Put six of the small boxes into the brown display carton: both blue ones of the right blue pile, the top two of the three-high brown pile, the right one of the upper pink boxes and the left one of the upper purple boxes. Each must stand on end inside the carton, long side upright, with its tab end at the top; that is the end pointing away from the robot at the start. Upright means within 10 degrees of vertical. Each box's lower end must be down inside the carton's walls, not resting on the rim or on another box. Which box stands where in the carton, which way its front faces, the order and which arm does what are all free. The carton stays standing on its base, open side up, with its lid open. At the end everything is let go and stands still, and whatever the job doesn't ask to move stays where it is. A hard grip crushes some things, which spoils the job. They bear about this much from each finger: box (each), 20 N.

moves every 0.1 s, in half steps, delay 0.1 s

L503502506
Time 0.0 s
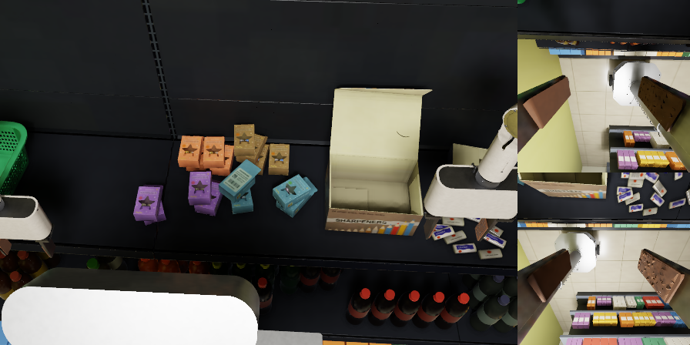C556 R588708356501600499600499494084 L383739363499600500600501495084

R499500493 L511504528503500500500
R500500494 L524506553507498501500
R500502497 L537510575510498502500
R499502496 L554512595513500502500
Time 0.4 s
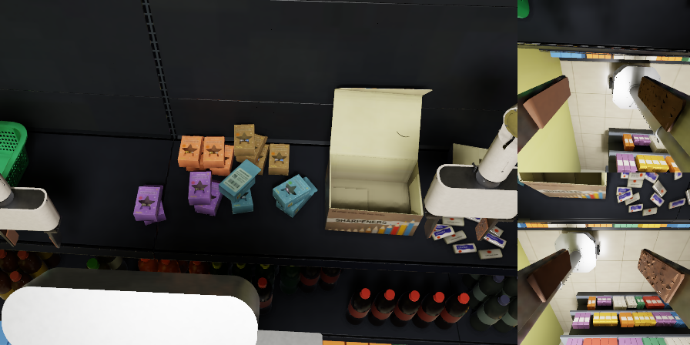C556 R588708356501600499600499494084 L386741371498600503600502496084

R499500496 L571514607514498503500
L588512615516498502500
L606510620517500500500
L623508617517500500500
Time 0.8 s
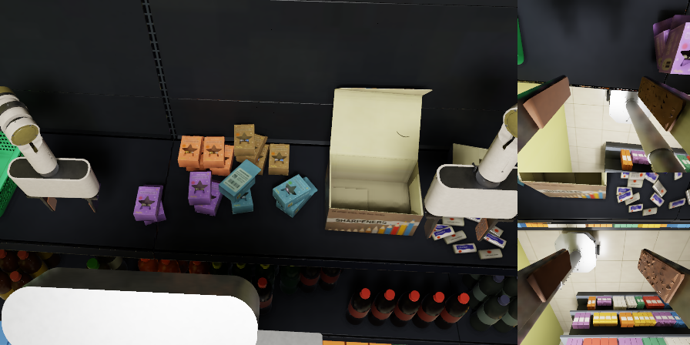C556 R588708356501600499600499494084 L402744395496599514600504499084

L640506612520498500500
L652502600520498500500
L660496586518500499500
L666492572520502497500
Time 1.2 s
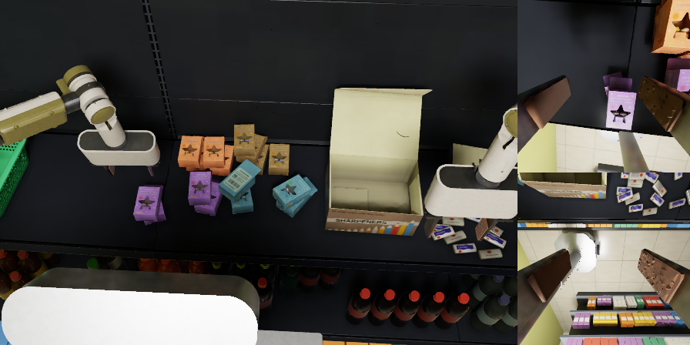C556 R588708356501600499600499494084 L431745419495596528600505502084

L664488555520502497500
L658484538517502497500
L648482525514502497500
L634482514514500497500
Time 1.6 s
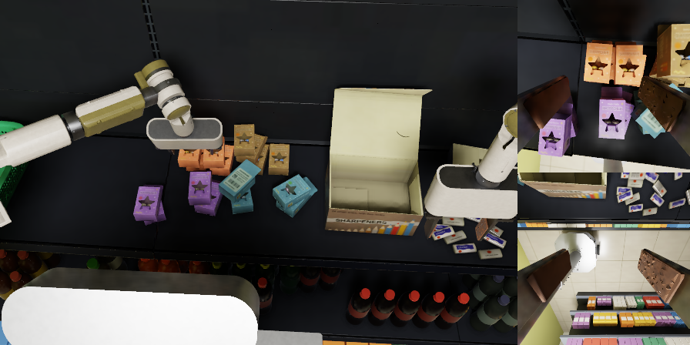C556 R588708356501600499600499494084 L465743431497591541600503502084

L616482504514500497500
L593484498511502497500
L567488496506502497500
L537492498
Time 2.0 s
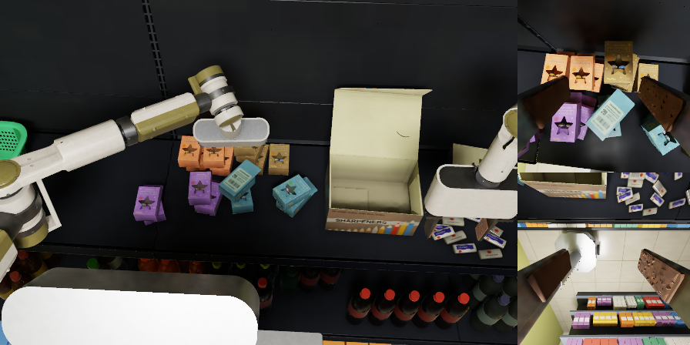C556 R588708355501600499600499494084 L487740432498587548600501502084

L514496500
L503498503
hold
hold
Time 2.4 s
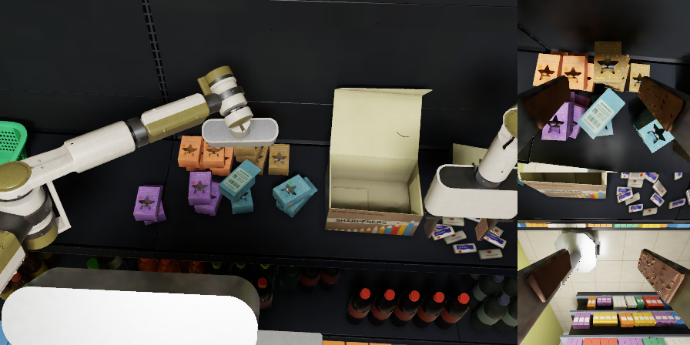C556 R588708355501600499600499494084 L490739432499587549600500502084

hold
R490504507498492516495 L506504509503500500495
R481506515498484530495 L510508516503500500495
R483506517497486531495 L507514513500502500495
R481508515497486531495 L503520511500500500495
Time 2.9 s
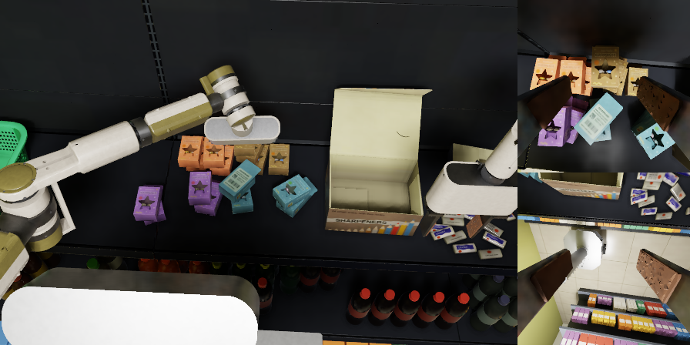C556 R586709357490599498599510502081 L491739434499586550600500502080

R481508515498484533495 L500520511500500500495
R483508514497484534495 L500520511500500500495
R483508514495484532495 L500520511
R481508515497484531495 L501520510
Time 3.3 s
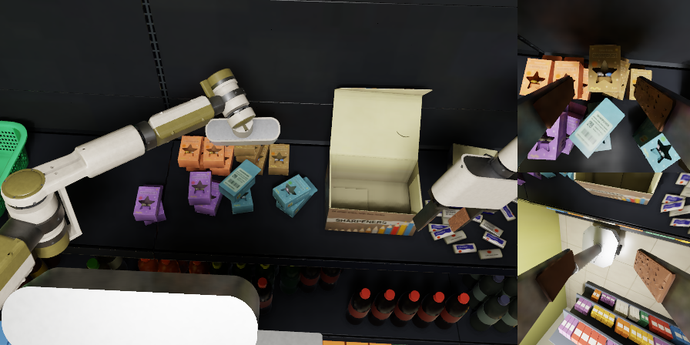C556 R581710361466594493593535514074 L492743436499586550600500502073

R483508517497486531495 L500520511
R481508515495484532495 L500520511
R480508517495484532495 L500522511500500500495
R480508517495484532495 L500522511500500500495
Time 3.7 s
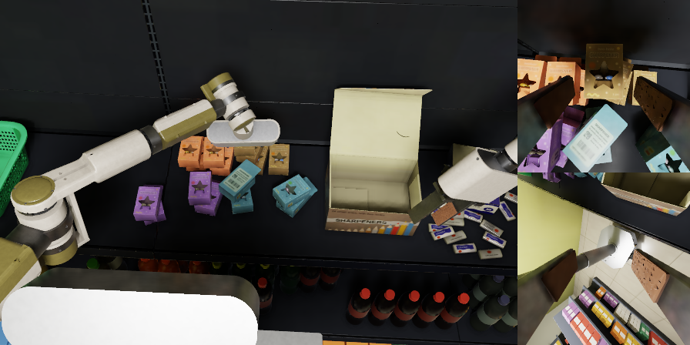C556 R577711365443581485576559526067 L492749439499586550600500502071

R479506515497484534495 L500520511499500501495
R479506515498484533495 L500520511499500501495
R480508517497488523495 L503510506500500500495
R479510518497492514500 L500502500500500500495
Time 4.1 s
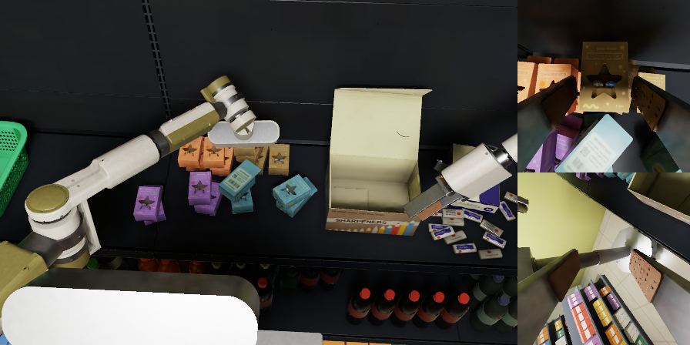C556 R573712368428565476556576533060 L492753442498587550600501502064

R479508518499496507500 L500500500500500500495
R480506517 L499500501500500500495
R480506517 L499500501501500499495
R480506517 L501500501501500499495
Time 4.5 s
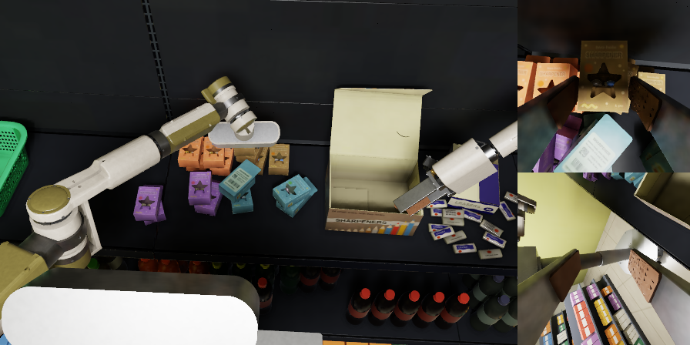C556 R568714372426561473552578534059 L492753442498587550600501502057

R480506517 L499500501500500500495
R481506518 L500500500500500500495
R481504518 L500500500500500500495
R480504517 L500500500500502500495
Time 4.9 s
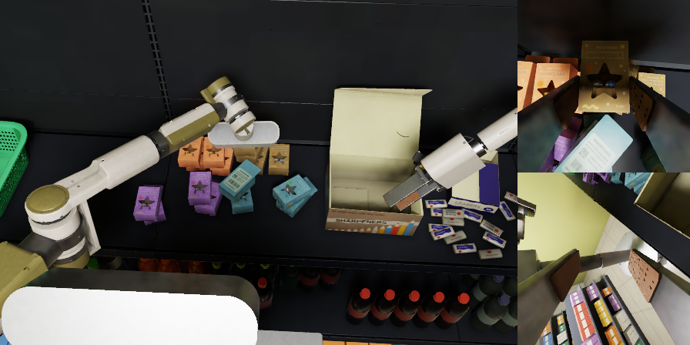C556 R564715376426561473552579534059 L492753442499586550600500502050

R481506518 L500500500500502500495
R481506518 L500500500500500500495
R480504517 L500488500500500500495
R480504517 L500476500500500500495
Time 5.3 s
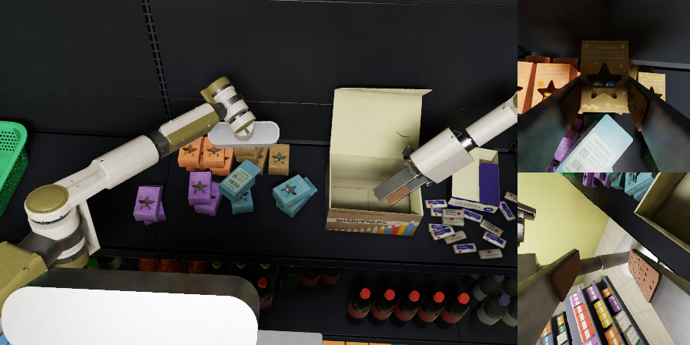C556 R560716380426561473552579534059 L492753441499587550600500502044

R480504517 L500472500500500500496
R480504517 L501472499
R480504520 L501472499504508499508
R480504520 L503472497509516497500
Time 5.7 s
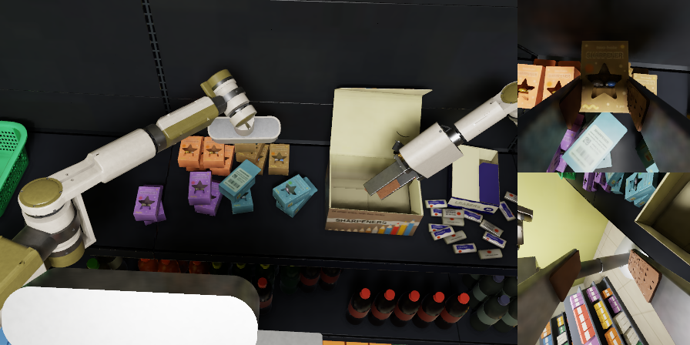C556 R556717384426561473552579534059 L493747441500586550600500500044

R480504517 L499474499509518497500
R480504517 L500474497509518497500
R481504518 L499476496509518497500
R480502517 L500476494509518497500
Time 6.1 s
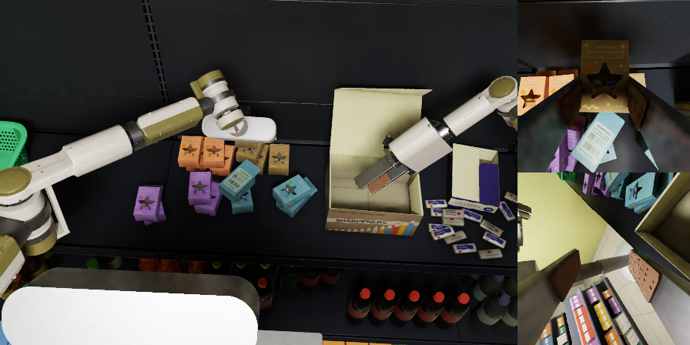C556 R552718388426561473552579534059 L493742440509583555599498487044

R487502510 L497486497504510499500
R490502510 L499488496504508499500
R487502513 L504484493507512499500
R487500510 L501486493504512499500
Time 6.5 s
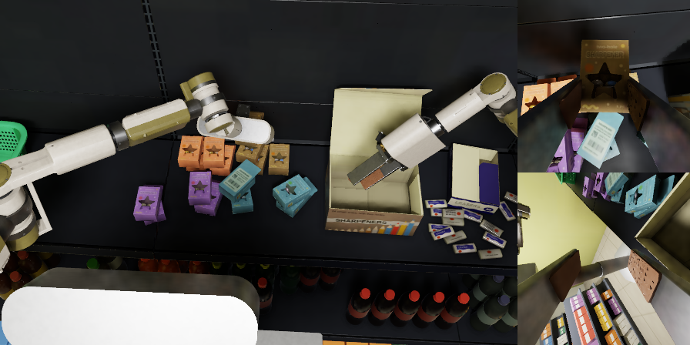C556 R549718390426561473552579534059 L494738438515580558597498478044

R489500511 L501486493504510499500
R489502511 L500486494506510500500
R489502508 L503488494504510499500
R491500508 L503490494504508499500
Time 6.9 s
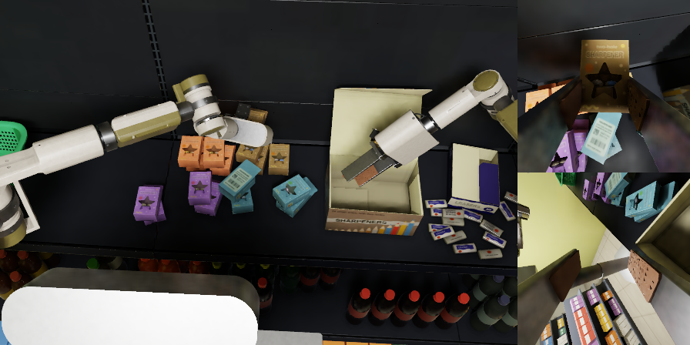C556 R547719392426561473552579534059 L495735437521578559595498470044

R493500507 L501492493504508499500
R491500506 L501492493504508499500
R493500507 L500494494503506500500
R493500507 L501494496501506499500
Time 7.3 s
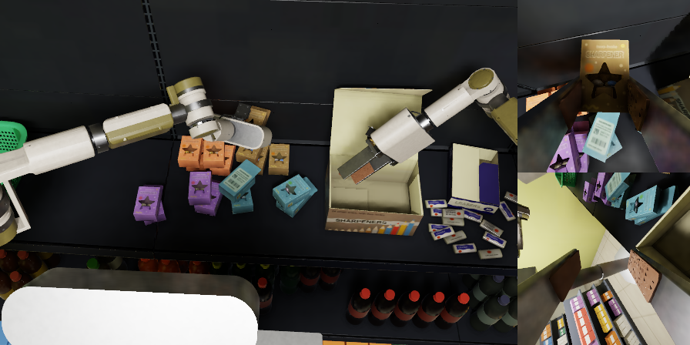C556 R545719394426561473552579534059 L496733436525576560593498465044

R494500506 L501494496501506499500
R496500504 L500494497503504500500
R496500504 L500496497
R491494508 L504490490506510497500
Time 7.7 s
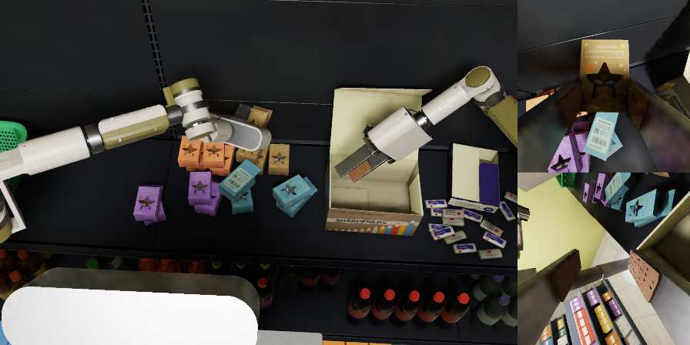C556 R544719395426561473552579534059 L496732435527575561592498461044

R486486514 L510484482510518496500
R490490510 L502492490504510499500
R497498503
hold
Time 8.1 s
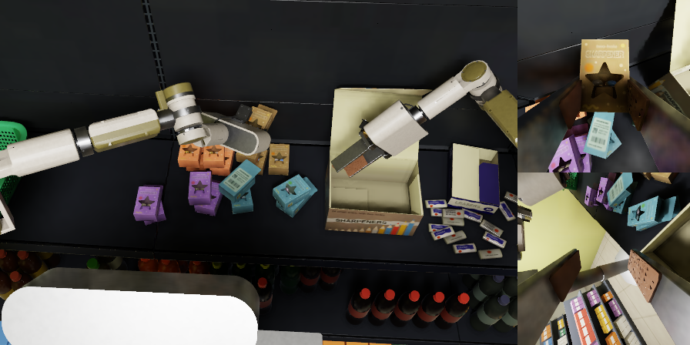C556 R542717397425561473552579534059 L498729433534571561589498454044

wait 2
R487492513
R461474541
R440462556
R446466542
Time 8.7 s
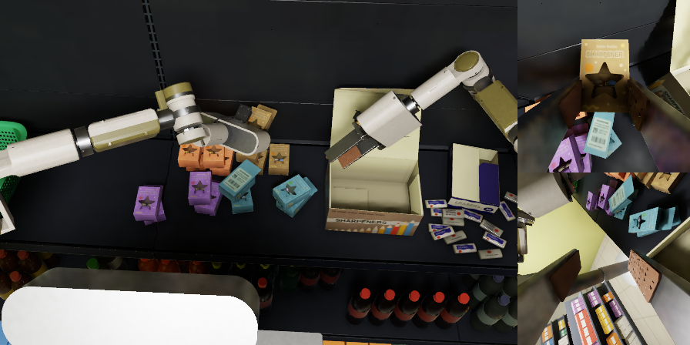C556 R537714403425561473552579533059 L498729433534572561589498454044

R473484515
R493498501
hold
hold
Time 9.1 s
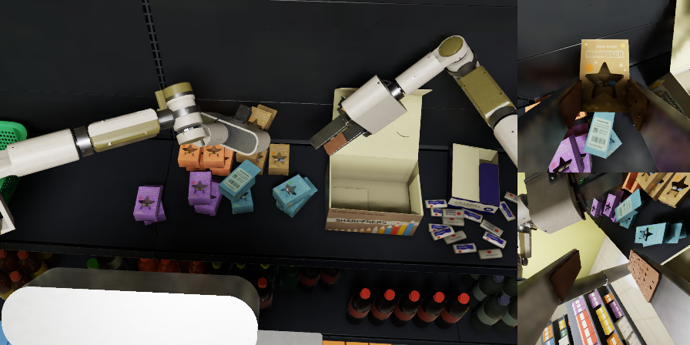C556 R532711406425561473551579534059 L498729433534572561589498454044

hold
L507502496504506499500
L521504485511520494500
L536504465518534490500
L544500440524544487500
L547494414530550485500
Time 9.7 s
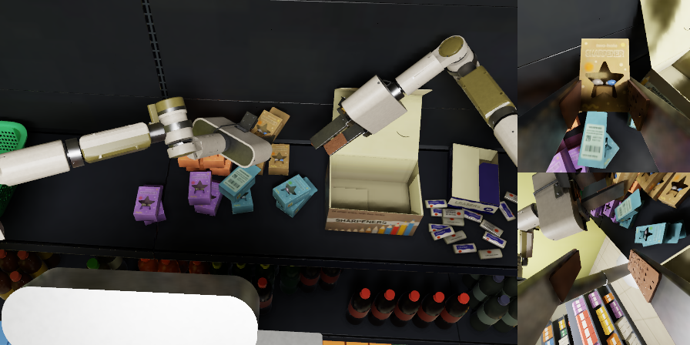C556 R532711406425561473551579534059 L504729427550562561577499437044

L542488397531552483500
L534484391527546485500
L521482407521536487500
L509488438514522492500
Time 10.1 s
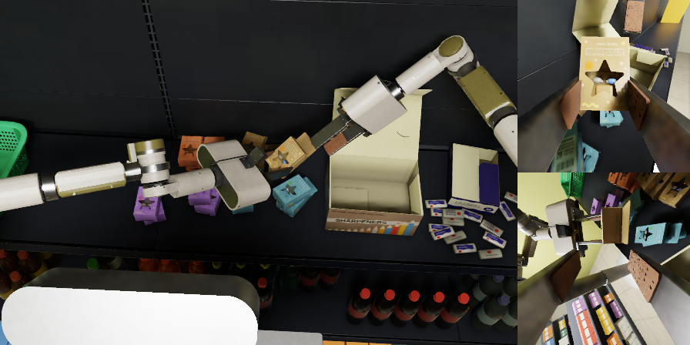C556 R532711406425561473551579534059 L514725406577541548549509413044

L499498479504506496500
hold
hold
hold
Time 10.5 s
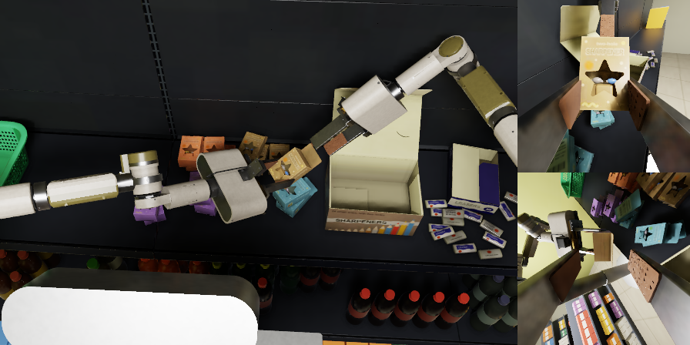C556 R532711406425561473551579534059 L515724400581537545544511411044

hold
R493504499 L506496503
R489508497 L511492506
R489510494 L514490503
R493506496 L510492502
R493506496501500501495 L507494501
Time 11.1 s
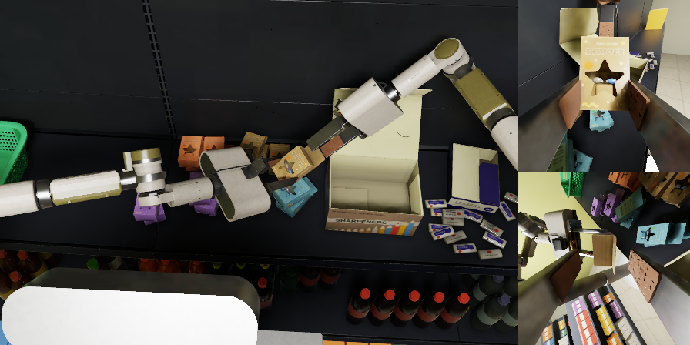C556 R530712406425561472551579534059 L517723400581537545544511411044

R492508497501500501495 L508494503
R492508497500500500495 L508492503
R492506497501500499495 L508492503
R494504497500498500495 L508496503
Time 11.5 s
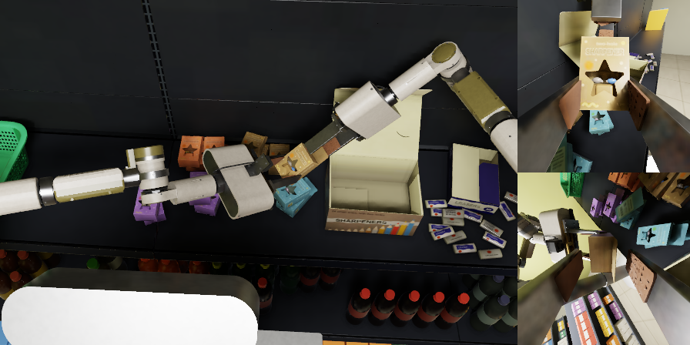C556 R528713405425561473551579535052 L518721401581537544544511411044

R494504497500498500495 L507496501
R493506499500500500495 L507494501
R494504497500500500495 L507496501
R494504497500500500495 L506496500
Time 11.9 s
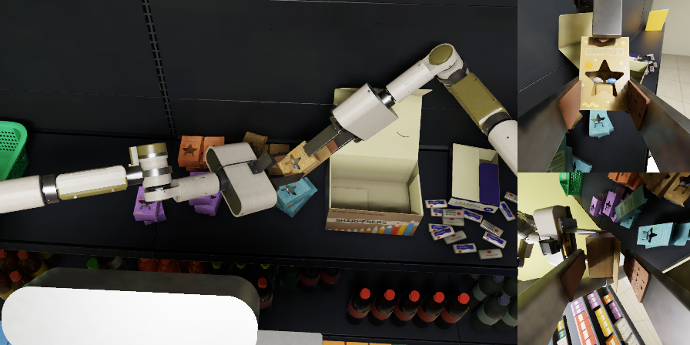C556 R527714405426561473551578535046 L520720402581537544544511411044

R496504499500500500495 L504496501
R496504499500500500495 L504496501
R496502499500500500495 L504496501
R496502499500500500495 L504496501
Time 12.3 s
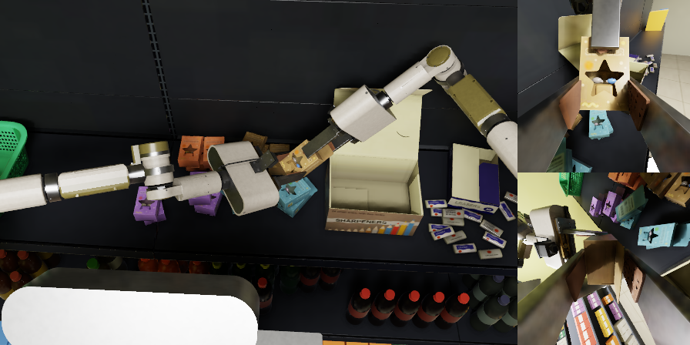C556 R526715404425561473551578535039 L521719402582537544544511411044

R496504499500500500495 L504498501
R499502499500500500495
R500494500500500500495 L500492500
R500488500500500500495 L500486500
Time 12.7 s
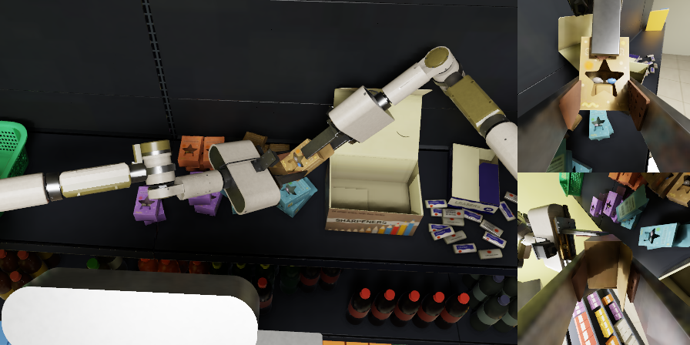C556 R526715404425561473551578535034 L521719402581537545544511411044

R500492500500500500495 L500492500
R500498500500500500495
R500500500500500500495
hold
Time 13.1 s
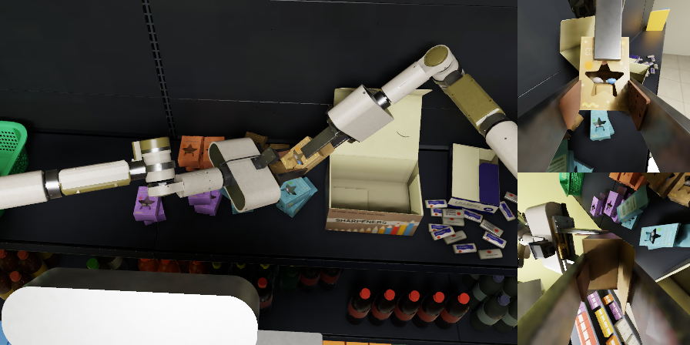C556 R525714404425561473551578535028 L521718403581538545544511411044

hold
L500500500500500500526
R499500499500500500508 L500500500500500500526
L500500500500500500506
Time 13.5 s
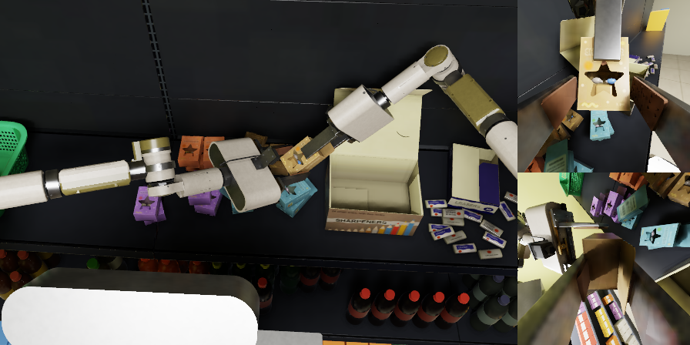C556 R525714404426561473551578535028 L521718403581537545544511411067

hold
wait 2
R508492503 L494490497
R518486507 L489482491
R520484509 L486478491
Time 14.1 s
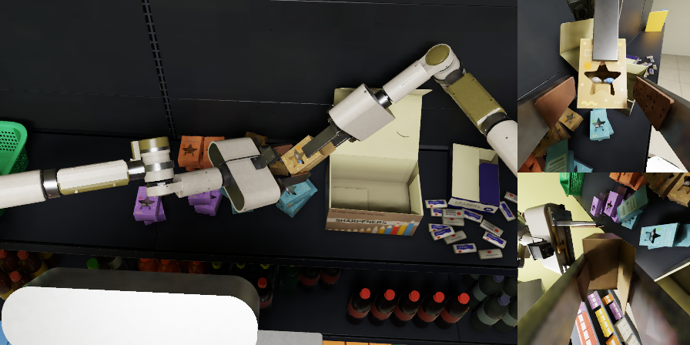C556 R526713404426561473551578535028 L521716402581537545544511411070

R520484509 L486480491
R511490506 L493488496
L497496500
hold
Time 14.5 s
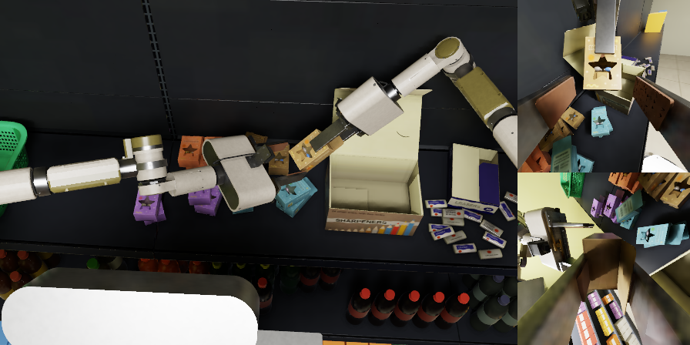C556 R530711406425561473552578534028 L519713400581537545544511411070

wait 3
R504506499499500496500
R518520496497504483500
R537538495495510469500
R558550493493514459500
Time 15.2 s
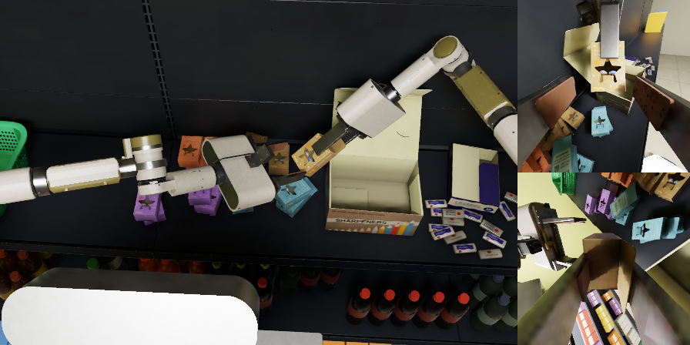C556 R531713405429565473556576533028 L518713400581537545544511411070

R578556496495518449500
R595554505499524445500
R606546517505528445500
R613534524510530445500
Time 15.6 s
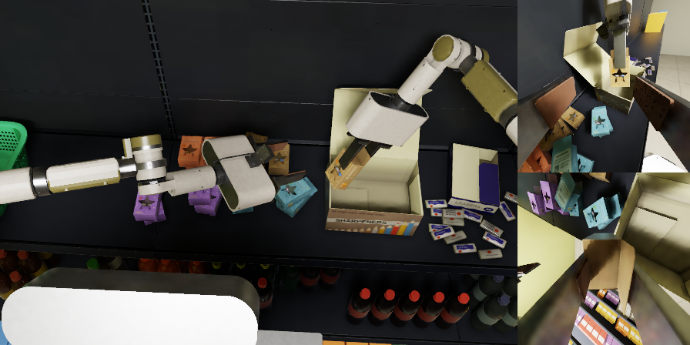C556 R551726405458589480588545517028 L518713400581537545544511411070

R610520529515532449500
R602508532517530455500
R589500531517524463500
R565494526516518476500
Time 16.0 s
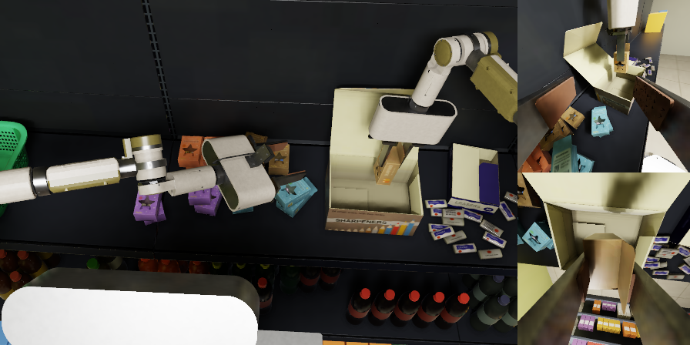C556 R574730411491600497600508497028 L518713400581537545544511411070

R537494514510510487500
R513496504503504494500
hold
hold
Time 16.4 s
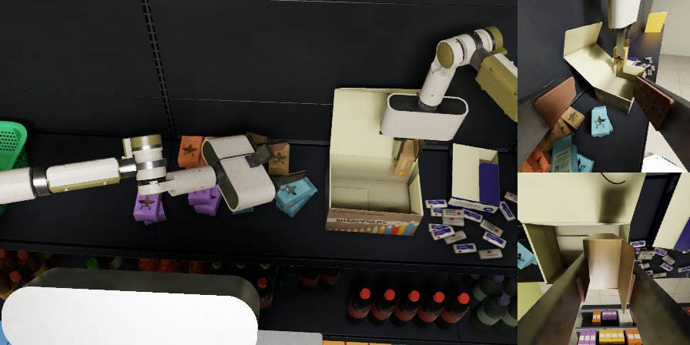C556 R581729414500600503600500490028 L518713400581537545544511411070

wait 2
L498508513497496503500
L493530544491486508500
L482554579483474514500
L471572599476464518500
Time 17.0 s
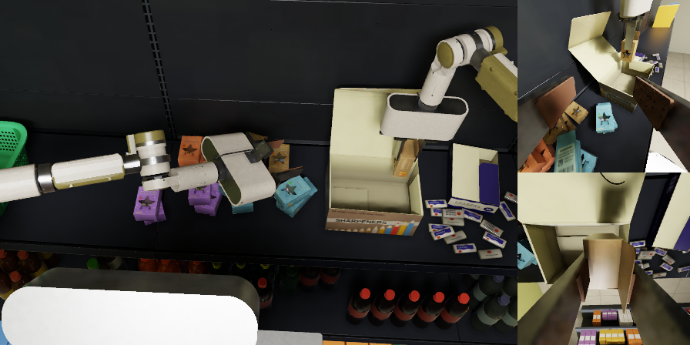C556 R581729414500600503600500490028 L517716405578541547548510413070

L459582604470458521500
L451584596467454524500
L446580579466452522500
L446572553466454519500
